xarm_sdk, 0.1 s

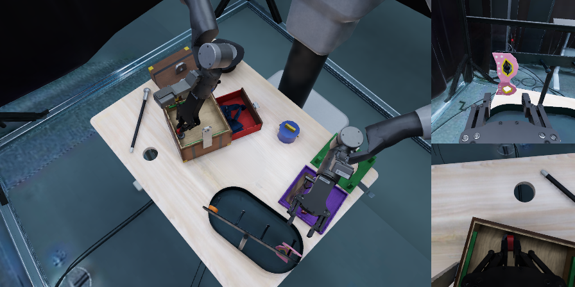R 514 -62 105, 53 -4 -85, -8 -100 0, 8. L 488 372 162, 96 25 -10, 25 -97 1, 45. Camera 731 332 879, -30 -33 -90, -74 67 0
right.set_servo_cartesian([513.8, -61.7, 105.3, -179.9, -32.0, -4.8])
right.set_gripper_position(98)
left.set_servo_cartesian([487.9, 372.2, 162.1, 174.8, -84.5, 19.7])
left.set_gripper_position(533)

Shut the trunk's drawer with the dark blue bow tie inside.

right.set_servo_cartesian([515.3, -61.6, 118.4, -179.8, -32.2, -4.8])
right.set_gripper_position(0)
left.set_servo_cartesian([462.9, 356.7, 159.2, 177.6, -81.2, 13.7])
left.set_gripper_position(371)
